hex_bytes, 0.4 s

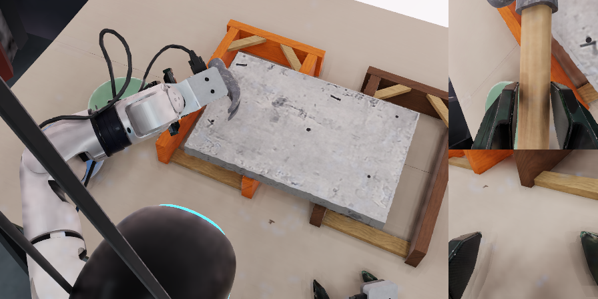R 189 873 313, -29 30 91, 95 21 24, 82. L -74 753 588, 13 76 63, 38 55 -74, 25. Camera 893, 0 84 54, 100 0 0

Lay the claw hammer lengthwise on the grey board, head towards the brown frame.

800800800800800800000A4197C7E774F9589C2FFF
